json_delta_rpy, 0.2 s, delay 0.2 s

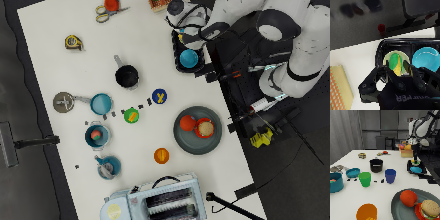R 319 -378 47, -21 4 -98, 21 98 0, 49. Camera 586 53 1369, -3 -8 -100, -95 32 0

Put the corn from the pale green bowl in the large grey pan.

{"arm": {"grip": 0.10}}
